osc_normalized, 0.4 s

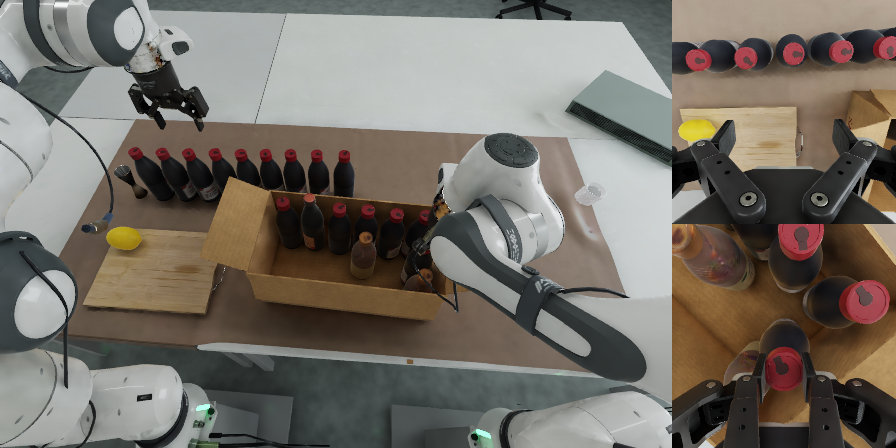R 357 -171 204, 10 11 -99, 69 -72 -1, 31. L 556 399 333, -1 1 -100, -2 -100 0, 88. Camera -7 -3 871, 52 5 -85, 7 -100 -1

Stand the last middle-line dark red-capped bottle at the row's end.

[0.002, 0.003, 0.553, 0.005, 0.000, 0.006, 1.00, 0.000, 0.000, 0.000, 0.000, 0.000, 0.000, -1.00]
